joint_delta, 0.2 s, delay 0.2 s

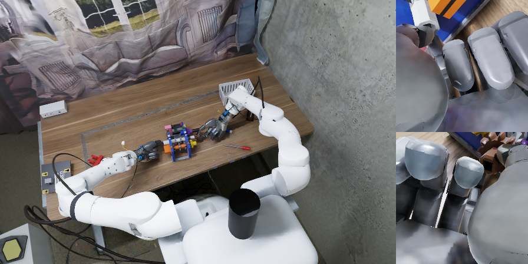R joints 7 -31 -80 -41 57 -60 59, 511 -91 65, -25 97 2, 30 6 95, 17, tips -46 -152 230, -45 -179 230, -8 -128 156, 13 -124 144, 20 -139 139. L joints -18 60 116 -95 -101 5 0, 536 98 67, 4 -100 -8, 26 9 -96, 0, tips -43 167 216, -45 171 217, -16 144 139, 0 148 130, 17 150 127. Camera -195 170 1238, 52 -19 -83, -34 -94 0

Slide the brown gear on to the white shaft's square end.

R500507501502502500496483t500500500m500500500 Lr500500500l500500500
